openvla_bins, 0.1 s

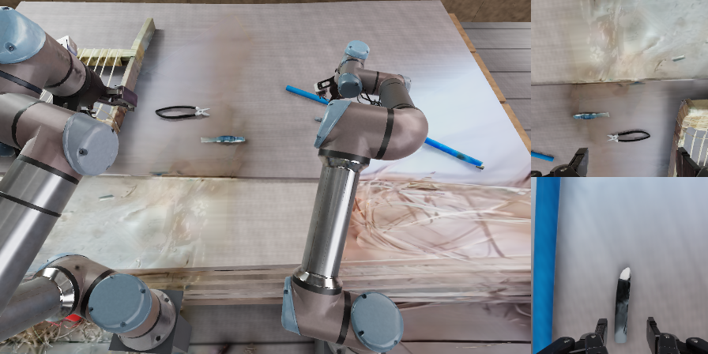R 260 -266 1332, -15 50 85, -40 76 -51, 43. L -348 -161 738, 1 9 100, -100 -6 1, 88. Camera 1063, 2 -55 -84

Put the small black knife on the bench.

128 128 128 128 128 128 127 128 128 128 128 128 128 255
